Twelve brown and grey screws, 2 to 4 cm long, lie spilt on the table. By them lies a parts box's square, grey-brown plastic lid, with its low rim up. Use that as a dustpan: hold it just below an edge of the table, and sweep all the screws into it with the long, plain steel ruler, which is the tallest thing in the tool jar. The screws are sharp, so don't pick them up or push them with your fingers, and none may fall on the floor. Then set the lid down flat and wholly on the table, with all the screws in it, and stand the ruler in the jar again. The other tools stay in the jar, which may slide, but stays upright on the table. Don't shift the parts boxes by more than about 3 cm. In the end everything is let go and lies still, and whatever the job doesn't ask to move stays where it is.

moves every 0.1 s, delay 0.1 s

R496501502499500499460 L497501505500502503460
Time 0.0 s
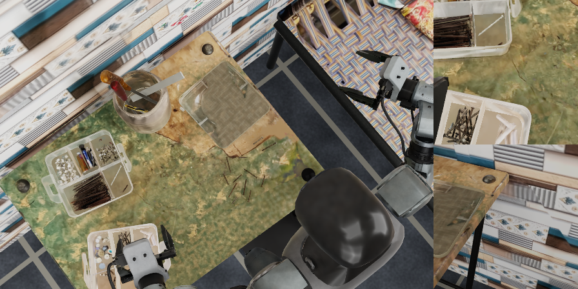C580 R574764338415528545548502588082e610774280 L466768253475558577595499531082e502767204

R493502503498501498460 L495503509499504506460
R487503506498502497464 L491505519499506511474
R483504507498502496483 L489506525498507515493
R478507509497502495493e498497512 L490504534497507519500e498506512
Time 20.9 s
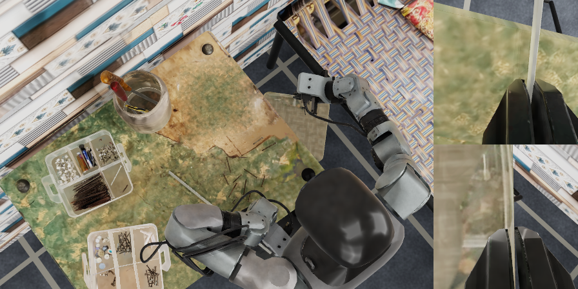C580 R554826341435576511515498599002e598772295 L521808252487597481437477426002e490740255

L502500499
hold
hold
hold
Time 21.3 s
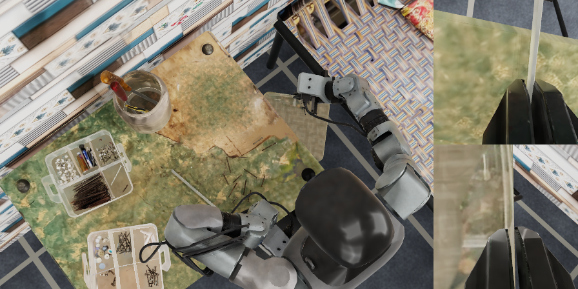C580 R554826341435576511515498599002e598772295 L521808252488597481436478427002e490740255

hold
L502502499
L501504499
L500505500
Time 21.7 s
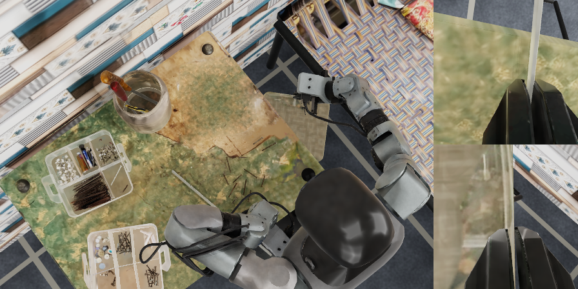C580 R554826341435576511515498599002e598772295 L521808252488597481436478426002e490740255

L500506500
L500505499
L500504499
L501503499
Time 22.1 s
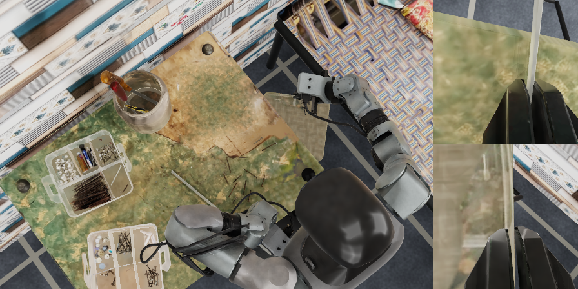C580 R554826341435576511515498599002e598772295 L521809252488598481437478426002e490741255

L501503498
L501503498
L500503499
L500503499
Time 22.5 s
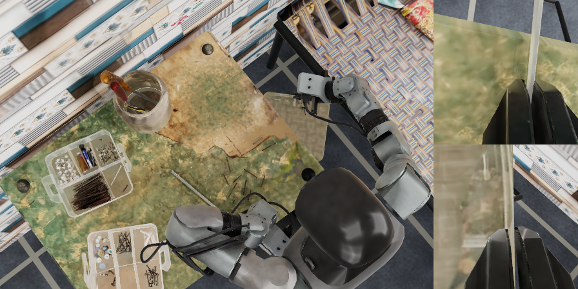C580 R554826341435576511515498599002e598772295 L521810252488598481437478426002e490742255

L501503499
L501503498
L501503498e499506496
L501503498e499506496
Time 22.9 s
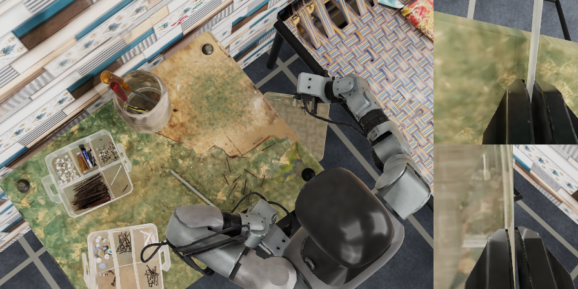C580 R554826341435576511515498599002e598772295 L521811252488598481437478426002e490742255

L502503498
L502502499
L502503499
L502503499
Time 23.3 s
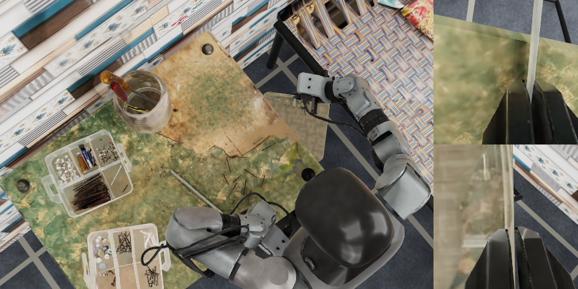C580 R554826341435576511515498599002e598772295 L521812252488597481437478426002e490743254

L502503499
L502503499
L500500500500500500499
hold
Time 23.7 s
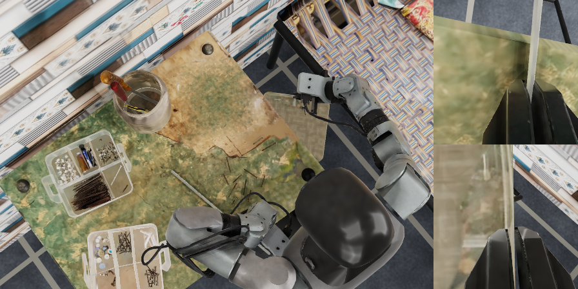C580 R554826341435576511515498599002e598772295 L521812253488597481437478426002e490744255

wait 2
L503500503
L505499506499500499499
L510500511499501498499
L513500513498502498499
L517500517498502498499
L519500519
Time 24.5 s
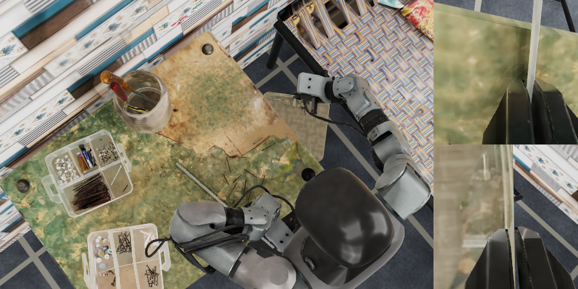C580 R554826341435576511515498599002e598772295 L524812258488597481435478427002e493745258

L521499522
L521499524499499498499
L522499525
L521499524498499498499
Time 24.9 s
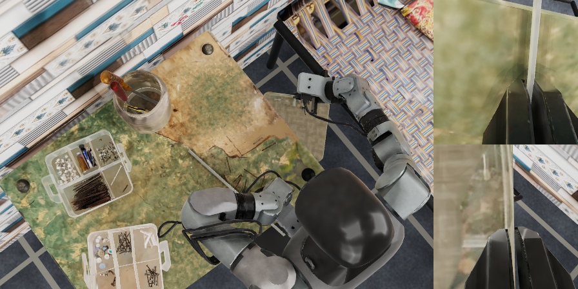C580 R554826341435576511515498599002e598772295 L531812265489597480435478428002e498747264

L523499525
L522499524498499498499
L516499517
L514499516
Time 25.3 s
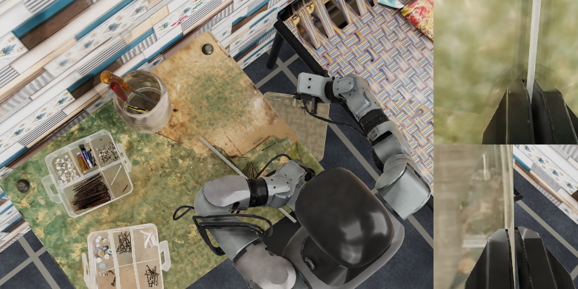C580 R554826341435576511515498599002e598772295 L538812273489597477434476428002e504748268

L514499515
L515499516500499497499
L513499514501499497499
L512499512501499497499
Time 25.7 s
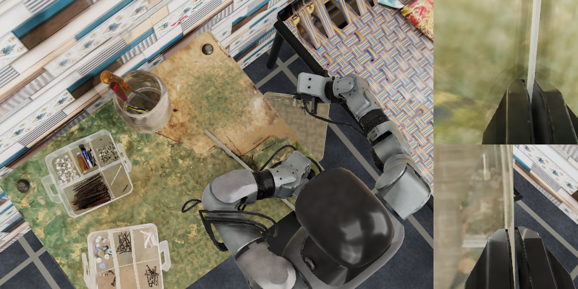C580 R554826341435576511515498599002e598772295 L541812277490597476435476428002e508749270

L511499510
L511499509e509494506
L510499509e509493506
L508499507
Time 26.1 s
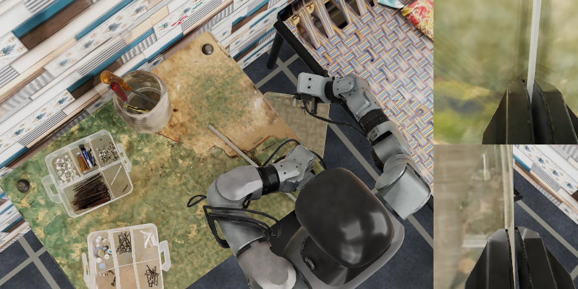C580 R554826341435576511515498599002e598772295 L544812280492597478435478428002e510748271

L506499505
L506499505
L506499504
L506499504
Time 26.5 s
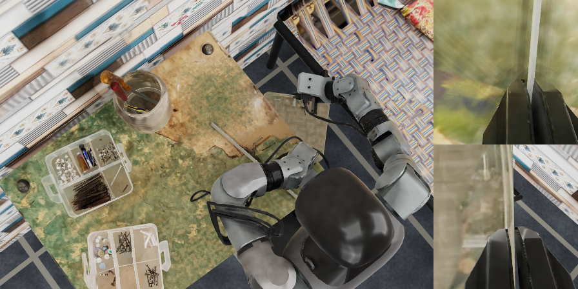C580 R554826341435576511515498599002e598772295 L544812280491597476435475428002e512748272

L506499504
L506499504
L506499504501500497499
L506499504501500497499
